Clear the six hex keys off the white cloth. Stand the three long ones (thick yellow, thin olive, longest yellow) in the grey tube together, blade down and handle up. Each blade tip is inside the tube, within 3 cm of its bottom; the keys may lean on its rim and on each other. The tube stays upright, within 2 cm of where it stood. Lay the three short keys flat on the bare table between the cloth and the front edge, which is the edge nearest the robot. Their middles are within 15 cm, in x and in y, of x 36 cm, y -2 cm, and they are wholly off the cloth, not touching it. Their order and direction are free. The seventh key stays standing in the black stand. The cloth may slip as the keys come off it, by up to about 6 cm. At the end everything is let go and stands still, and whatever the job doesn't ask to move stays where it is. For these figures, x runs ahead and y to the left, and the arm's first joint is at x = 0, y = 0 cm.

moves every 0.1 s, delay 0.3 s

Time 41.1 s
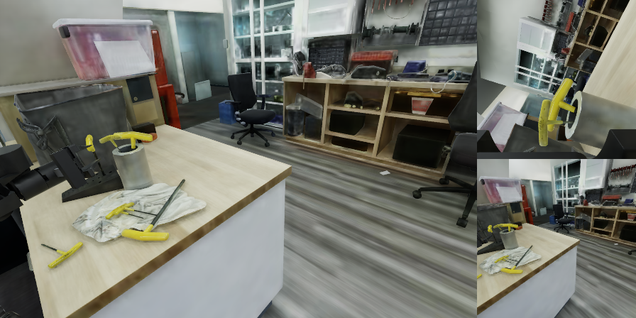C526 R386565404547501588532593483036

R497483489481465476492
R501478489483465474500
R504478488484465474500
R507480488484466473500
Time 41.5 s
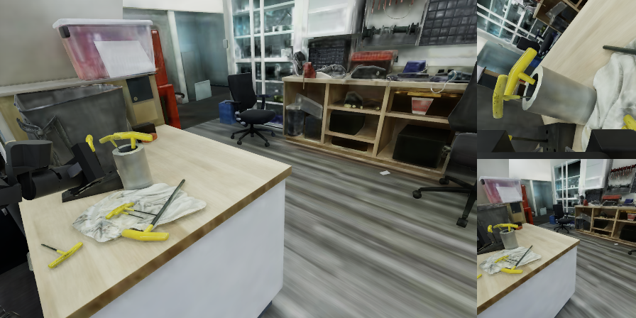C526 R386578395517539590548577458026

R512486490484467474500
R516499491483468475500
R520510489481469476500
R522514488480469477500
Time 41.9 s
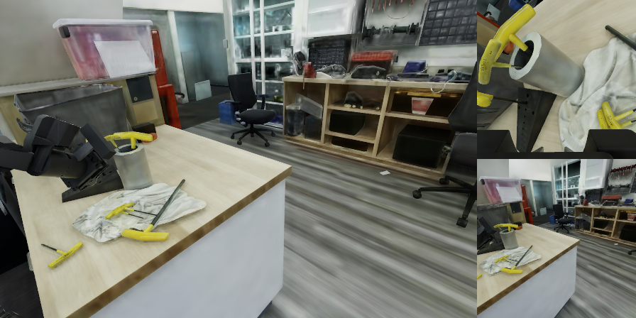C526 R386576389499560580569558457025

R525512490481472476500
R526510494484474477500
R524511496486478479500
R519513500488480482500
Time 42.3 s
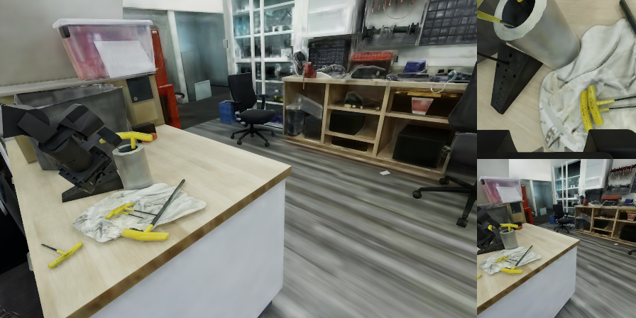C526 R388581381486581557587538467025

R514515504491484486500
R513516507493488489500
R510510507497492493500
R506503507499495495500
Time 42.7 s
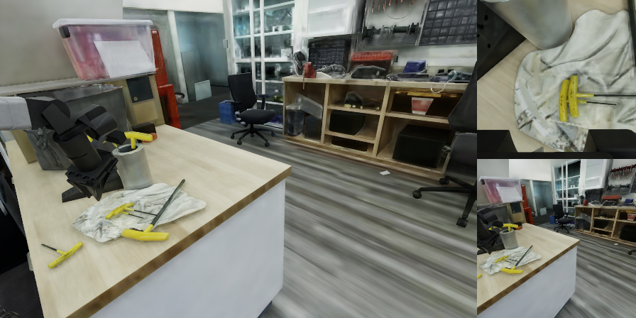C526 R394586378489591540596520480025

R503498507501497496500
R503496509502497497500
R502496509502498498500
R501496509502498498500
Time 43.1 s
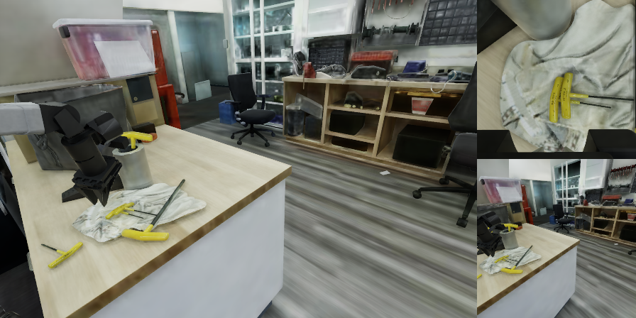C526 R396589377491593535598515484025

R499498507
R498501504
R500501502
hold
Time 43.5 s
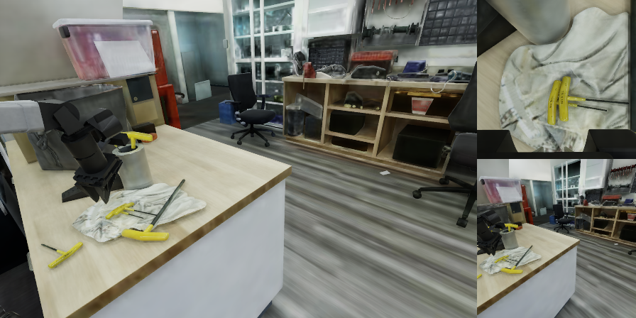C526 R396588379493593536598513486025

hold
hold
hold
R504504505502500499500
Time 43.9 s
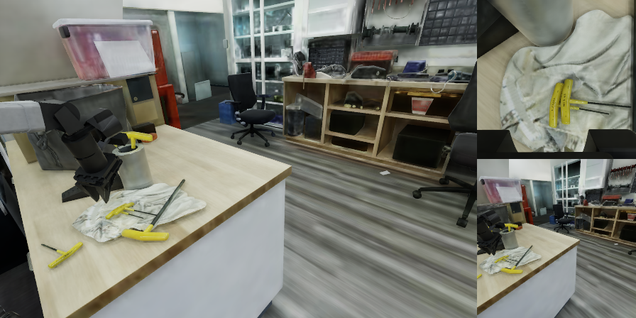C526 R396588380492593536598513486025

R507508510504500498500
R509517515504500498500
R508525514503500500500
R505532510
R503531507
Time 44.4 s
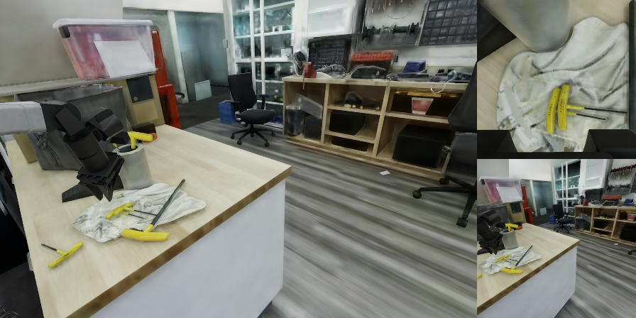C526 R398589383495592540599511487025

R500525502498500503500
R497524497497500504500
R496519497497500503500
R497509498
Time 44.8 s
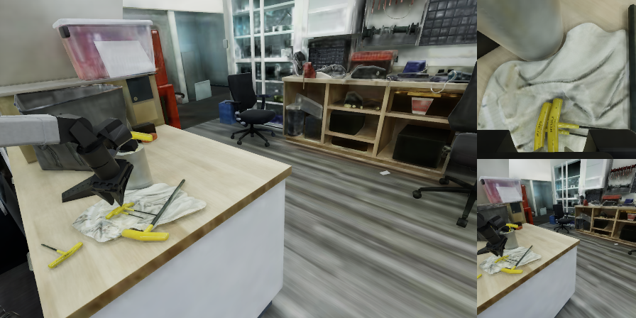C526 R401598386496591541599510487025

R498503499
R498503499
R498503499
R498503499
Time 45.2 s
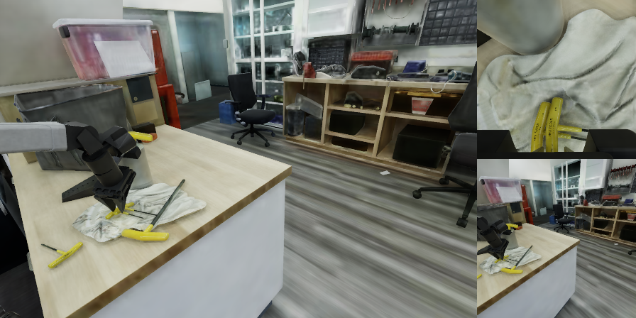C526 R400602386494592539598512486025

R497503498
R497502498
R498501499
hold
hold
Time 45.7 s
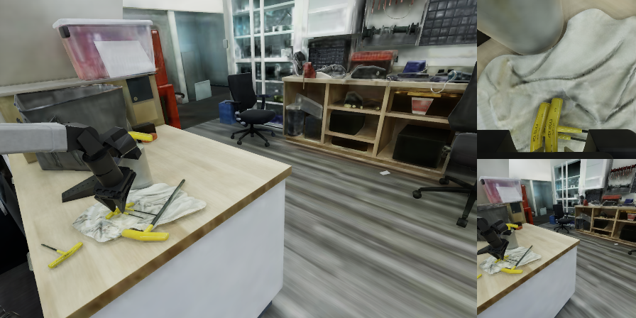C526 R400603385494592538598512486025

R499498500
R500498500
R500497501
R500496501
R500496501
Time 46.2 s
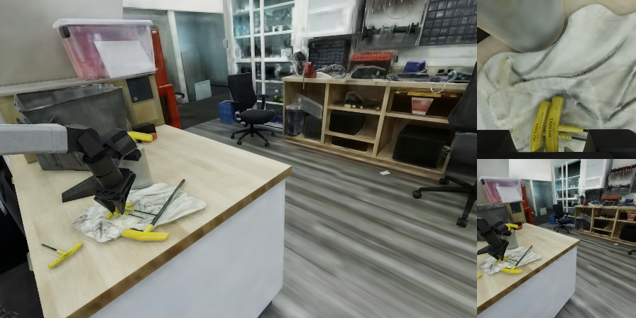C526 R400603385494592538598512486025

R500497501
R500497501
R501497501
R501497501
R501497501
R501497501
R501497501
R501497501
R501497501
R501497501501500500474
R501497501501500500474
R501497501501500500486
R501497500500500500487
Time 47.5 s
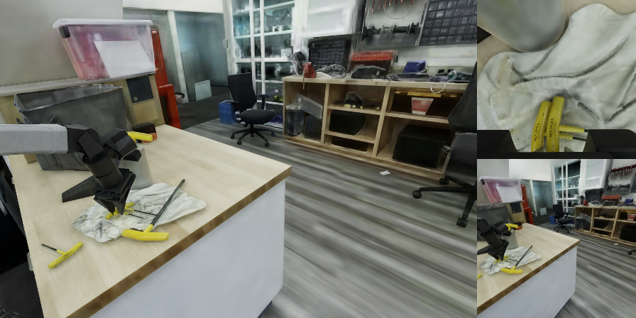C526 R400603385493592538598513487013

R501497501500500500487
R503479504504500497490
R505462506508500494490
R504448501510500493490
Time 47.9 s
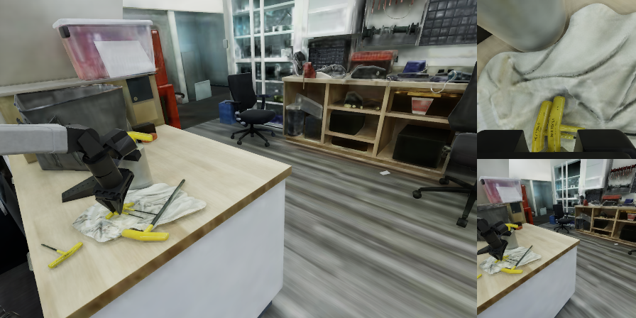C526 R399603385493592538598513487013

R502439495512499491490
R493460470510498493490
R485488448507497495490
R481517426502497499490
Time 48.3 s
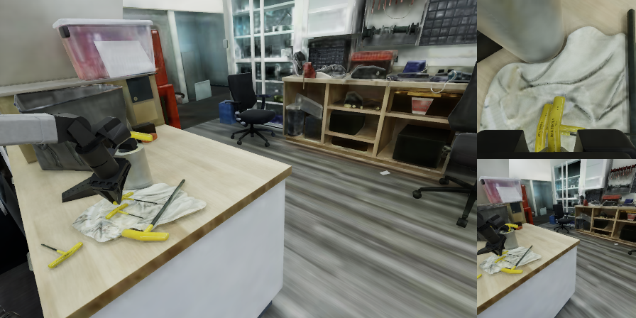C526 R401589387499588547599507488013

R481531419500497499490
R481533423500496500490
R480528430501495499490
R483524442502495499490
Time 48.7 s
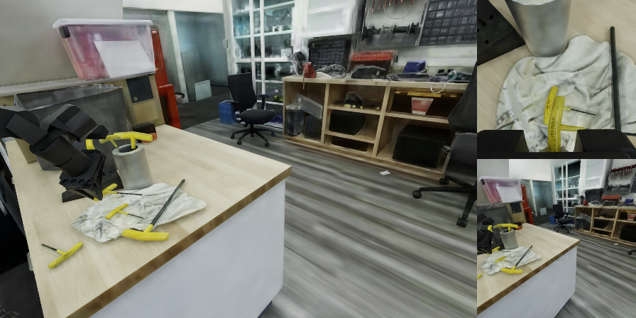C526 R396586369504583556600502490013

R484524449502495499490
R486526459501496500490
R487529465500496501490
R490527476500497501490
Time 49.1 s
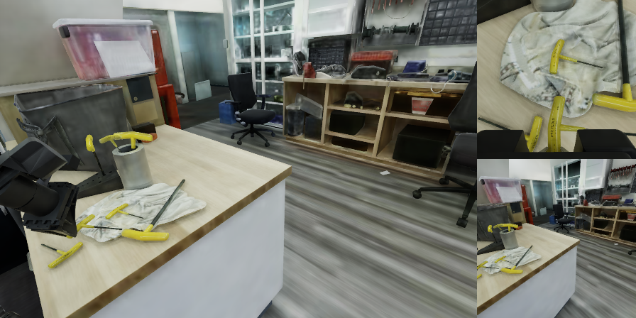C526 R390594347504581558600500493013

R492525484
R493523490
R494524492
R494526491497500503490
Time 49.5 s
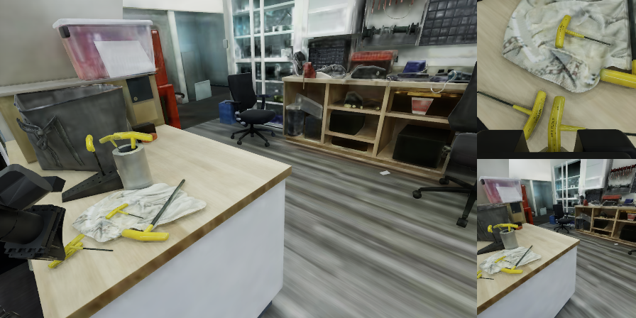C526 R389600341503580560600500496013

R493528490496500504490
R492527489496500505490
R491523488496501505490
R492520489496501505490
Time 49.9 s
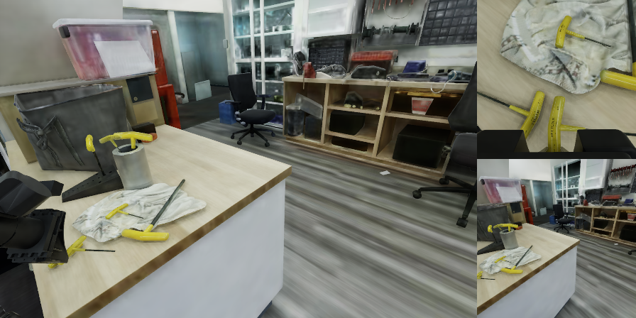C526 R390602342504579562600497497013

R492518489496501504490
R492518490496501504490
R492518490496501504490
R494515491497501504490
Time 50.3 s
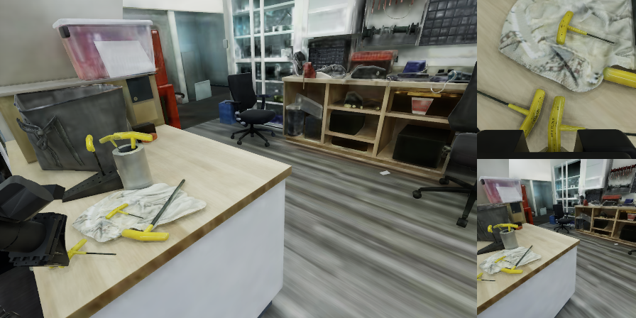C526 R389604341504579561600498497013

R497509494498501502490
R500503497
hold
hold
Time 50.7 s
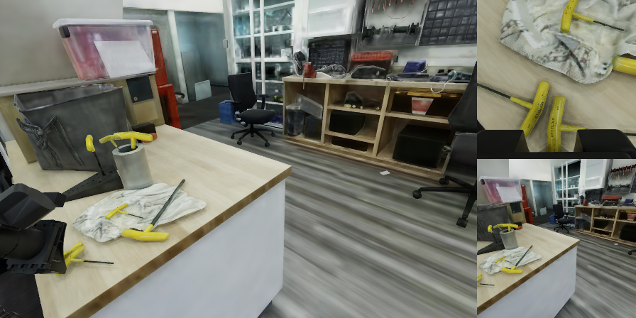C526 R387607339501581559600501496013

R500500500500500500517
R500500500500500500517
R500500500500500500516
hold
hold
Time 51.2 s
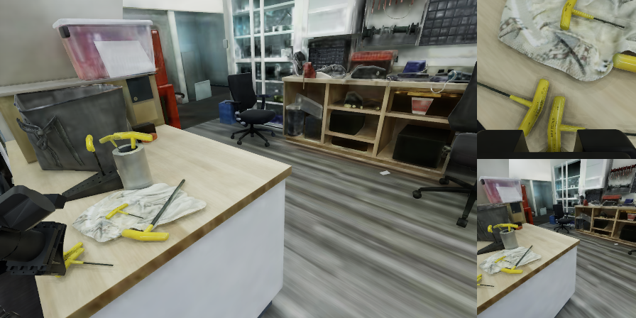C526 R387607339501581559600501496031

hold
hold
hold
R505485503503500496500
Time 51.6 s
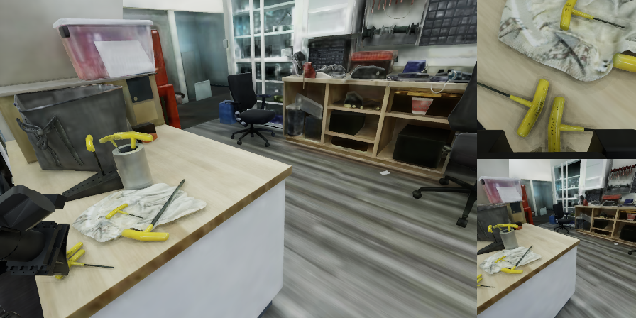C526 R388607339502580559600500496030

R509469506506500491500
R511458509508500489500
R511451510509500488500
R506457525502502495500
R502461541496504503500
R504465563491507507500
R503475572488510510500
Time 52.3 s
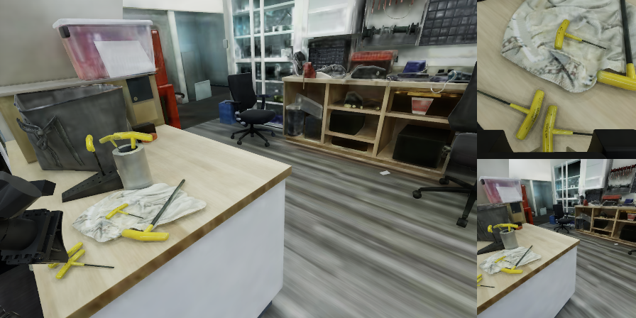C526 R389596342506578562600495496030

R502486567487512510500
R502491561488513509500
R503494551491512507500
R504496546493511505500
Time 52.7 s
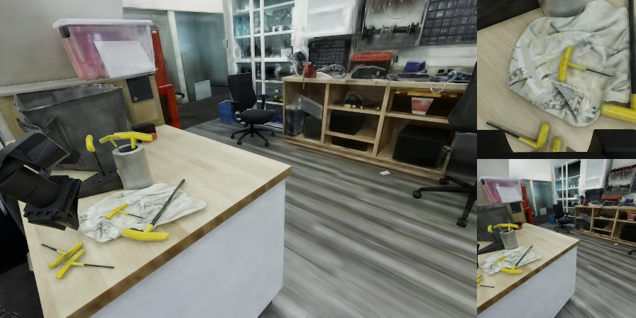C526 R389590361499586551600505494030

R503499534495508503500
R502501527498506502500
R500499516499504500500
R499496511500503500500
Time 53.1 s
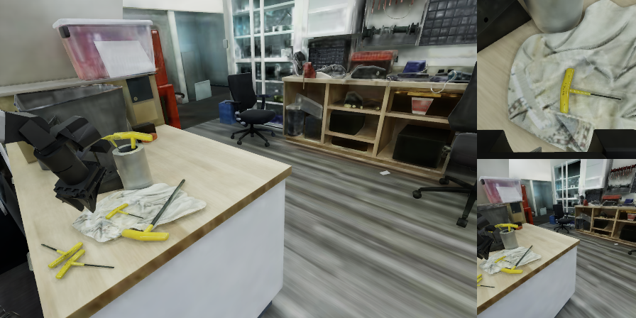C526 R390591375495591542598512485030

R498494509
R497494509
R497495508
R496496507
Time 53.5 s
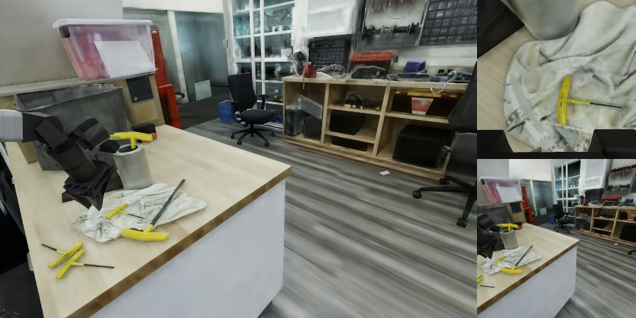C526 R391592377496591542597513482030

R497496506
R498498504
hold
hold
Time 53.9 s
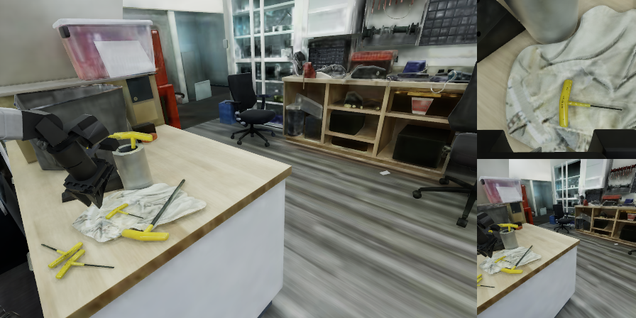C526 R390591379496591542597513481030

hold
hold
hold
hold
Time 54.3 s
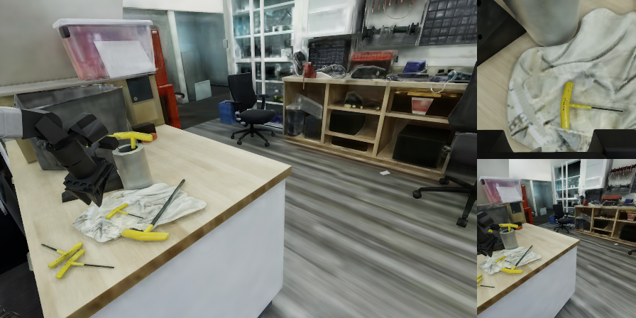C526 R390591379497591542597513481030

R503504506502500499500
R507507512504500498500
R510516517504500498500
R510523517504500499500
R507527514
R504527509
R500524503499500502500
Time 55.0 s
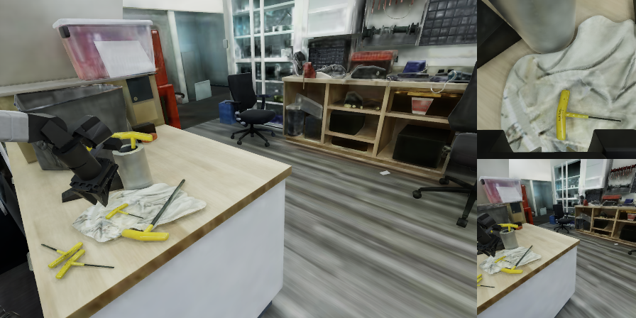C526 R393596385499589546598511481030

R498523499497500502500
R497516498498499502500
R499508499
R499502500
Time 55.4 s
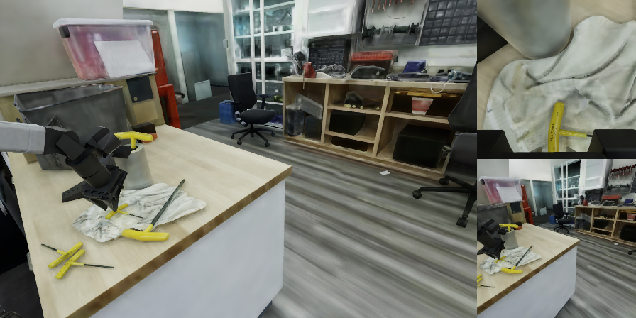C526 R394604386498590544597511481030

hold
hold
R499501501500499500470
R499501500500500500470
R499501500500499500485
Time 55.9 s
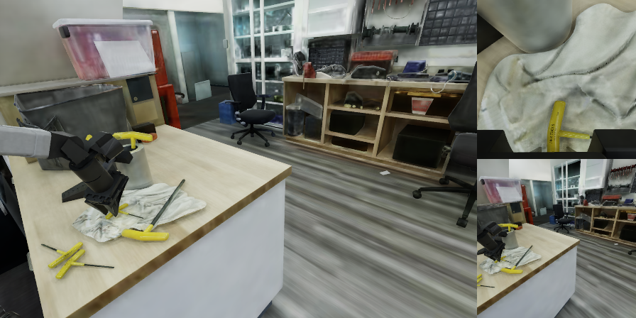C526 R394605386498590544597512481030

R499501499500500500487
R499501499500500500487
R499502499500500500487
R500484501503500498490
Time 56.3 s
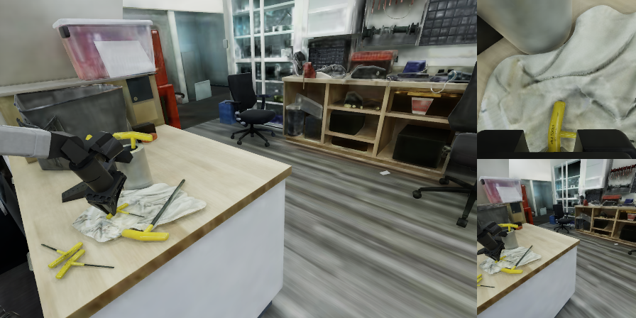C526 R394605386498590544597511481013

R502466504506500496490
R498451504508501494490
R495437504511502493490
R473445500510506493490
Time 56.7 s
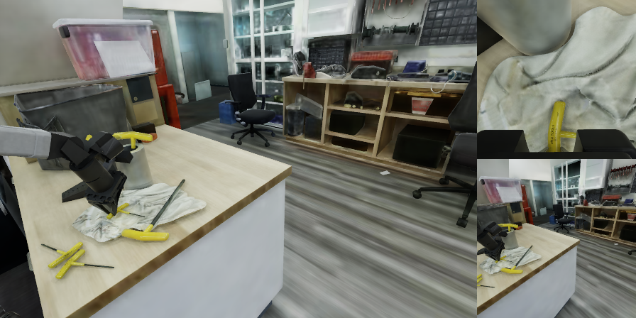C526 R394604386499589545598511481013

R454461495507511494490
R434485486501516497490
R428501483499519499490
R436505481498521499490
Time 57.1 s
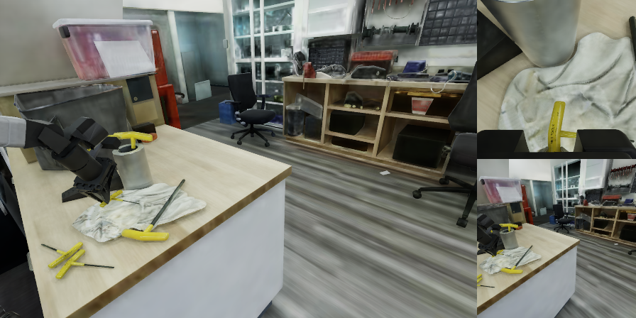C526 R384592386506585553598506479013

R446503481499523498490
R459500486501522498490
R465499489502521497490
R474500492503518498490
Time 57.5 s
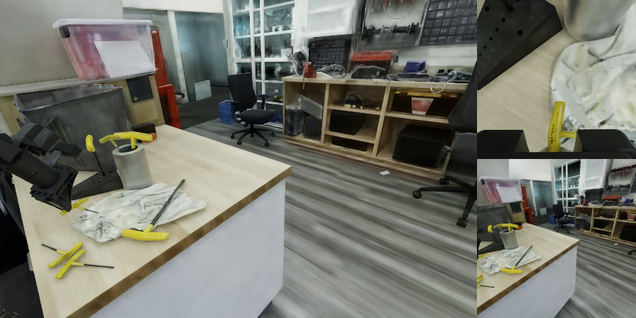C526 R361598381511587547595504469013

R480502494503516498490
R490501497504512498490
R497501499504510498490
R502503500504507499490
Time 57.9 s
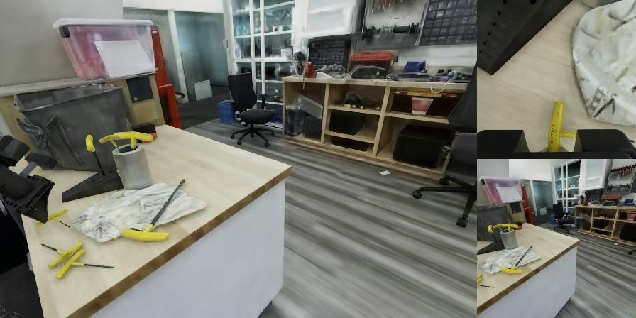C526 R348603377519588543590502457013

R503505500503505499490
R503507499502504499490
R503509498500503499490
R502508498
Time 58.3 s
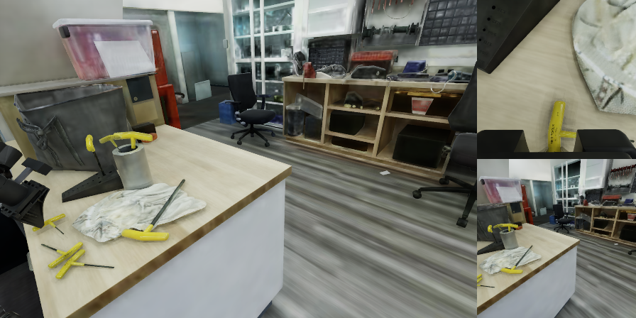C526 R346605378522587545588503452013

R502506497
R502504497
R502502498
R502502498
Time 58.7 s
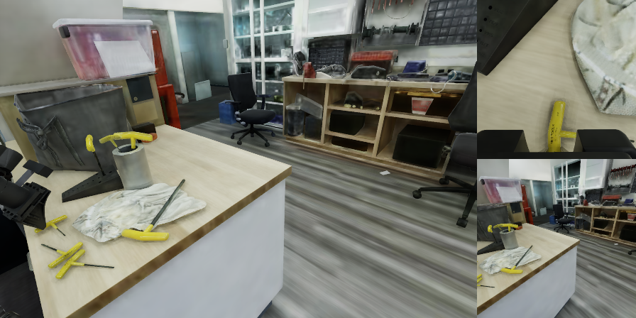C526 R347607378523586545587502452013

R502502498
R501502498
hold
hold
hold
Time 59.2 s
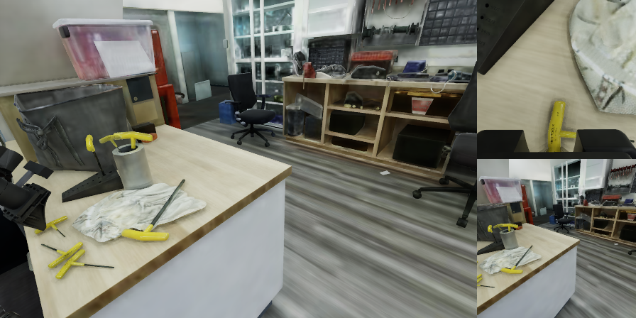C526 R347607377523586545587502451013

hold
R500500500500500500517
R500500500500500500517
R500500500500500500516
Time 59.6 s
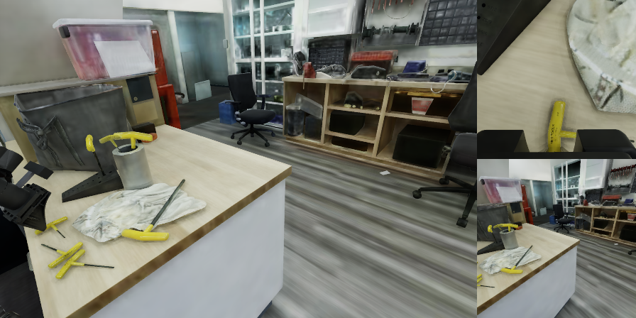C526 R347607377524586545586502450013

hold
hold
hold
hold
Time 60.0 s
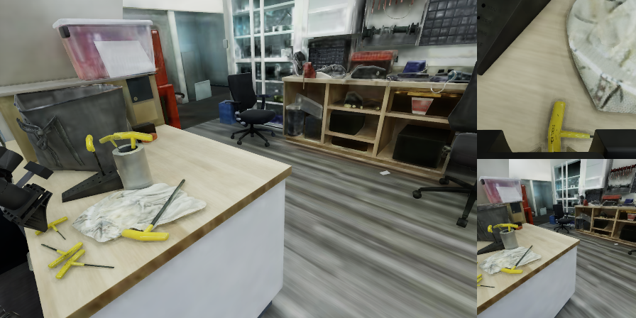C526 R347607377524586545586502450030

hold
R500482505505500500500
R501465510510500499500
R505451510512502499500
R509440509514503499500
R532450497507513501500
R554462488501522504500
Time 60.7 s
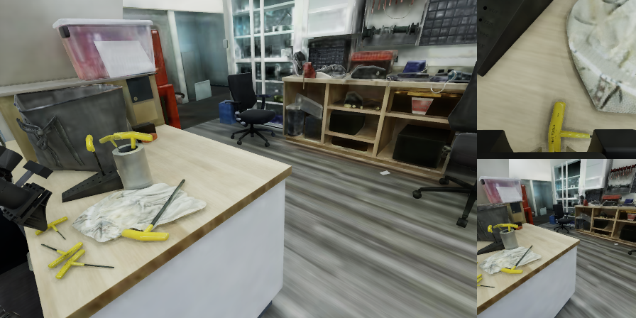C526 R347604378524585547586503450030

R577472482498531505504
R586476482498535505500
R586482481497535505506
R585489477495536506500
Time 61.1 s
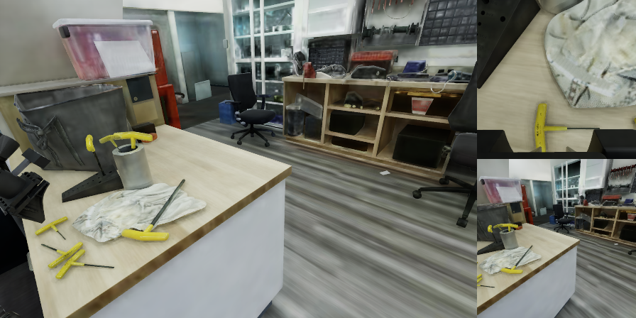C526 R363594371531587537572504431031

R584491475495536506500
R585490476495536505500
R579489479496533503500
R574491481497531502500
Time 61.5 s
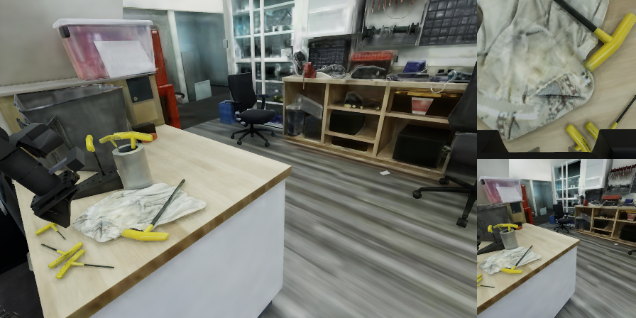C526 R386593362534593516544500410035

R563493486498525501500
R556496491499521500500
R542499496500515499500
R533500500500511499500
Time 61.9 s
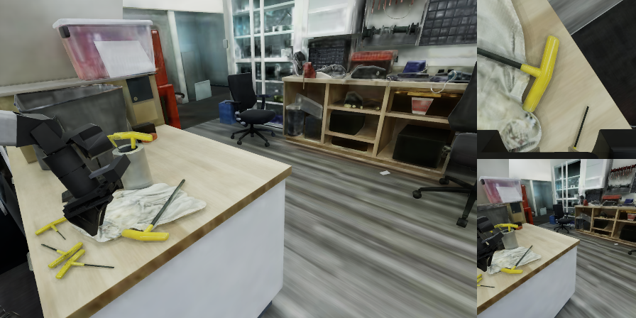C526 R409593355530595497512493401035

R521497500501507499500
R514495500502504498500
R510492498502503498500
R510492498502503498500
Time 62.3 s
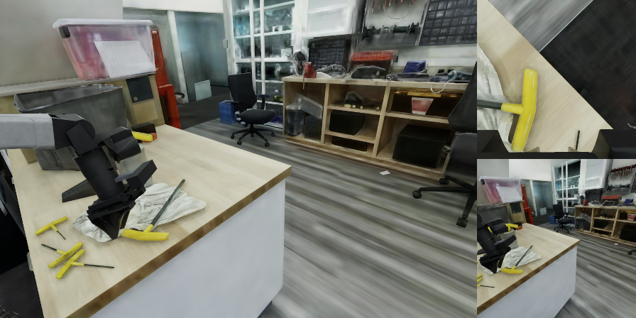C526 R418595354528596490500490401035

R510492498502502498500
R510492498502502498500
R508493497
R505496498
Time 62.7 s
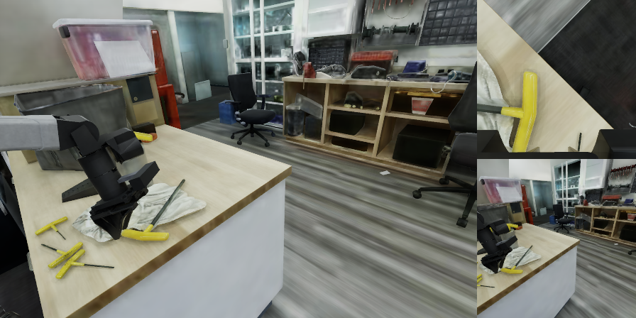C526 R419595355528596491500491400035

R502498499
hold
hold
hold
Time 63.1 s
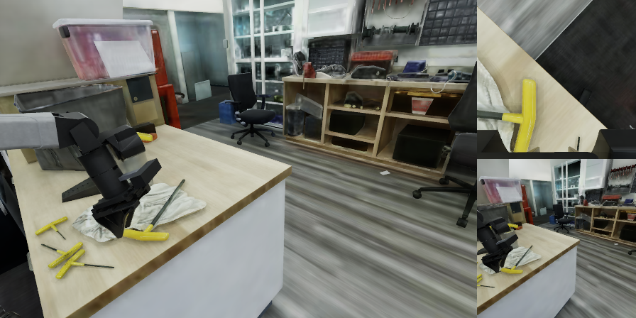C526 R421593354529595492498492400035

R509504507502500496500
R520509514504500492500
R528517520506501489500
R529525520505501490500
R521529514502502494500
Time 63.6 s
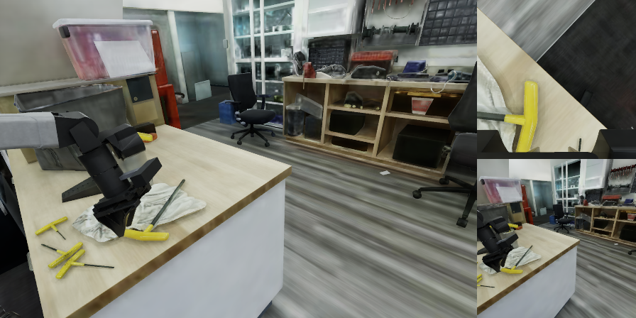C526 R424594356533594495497495400035

R513531508500502497500
R506526504
R502520503499501500500
R497514499
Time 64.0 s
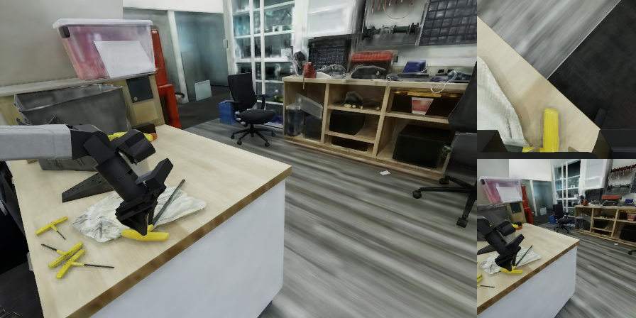C526 R433603363542591499496501400035

R496514498
R497508499
R498503500
R498503500
